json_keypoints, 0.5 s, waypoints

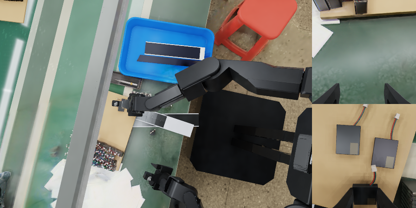R 608 -38 36, 28 5 -96, 16 -99 -1, 23. L 457 224 105, 63 -12 -77, -18 -98 1, 45. Camera 481 -10 1133, 2 -5 -100, -98 -21 0
{"right": {"points": [574.4, -44.6, 150.5, 604.7, -16.9, 35.7, 611.4, -59.4, 35.3]}, "left": {"points": [381.3, 238.7, 196.7, 451.0, 192.2, 104.9, 462.7, 255.8, 104.4]}}

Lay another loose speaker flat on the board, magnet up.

{"right": {"points": [575.1, -46.9, 145.7, 604.2, -21.7, 30.3, 609.9, -61.3, 30.0]}, "left": {"points": [381.3, 238.5, 196.6, 450.9, 191.9, 104.7, 462.7, 255.6, 104.2]}}
